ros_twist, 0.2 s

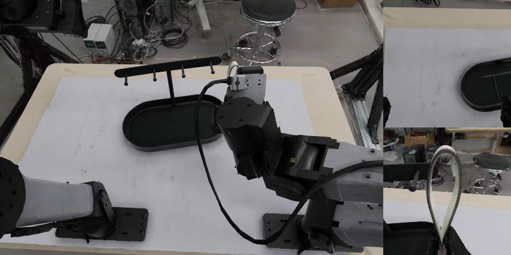R 245 -49 181, 96 12 -25, 11 -99 -4, 10. L 274 275 309, 49 1 -87, 0 -100 -1, 94. Camera -78 11 561, 52 5 -85, 5 -100 -3

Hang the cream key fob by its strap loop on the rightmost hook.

right_twist: {linear: {x: 0.004, y: 0.031, z: -0.026}, angular: {x: -0.29, y: -0.31, z: 0.24}}
right_gripper: {position: 0.000}
left_twist: {linear: {x: 0.000, y: 0.000, z: 0.000}, angular: {x: 0.00, y: 0.00, z: 0.00}}
left_gripper: {position: 0.094}
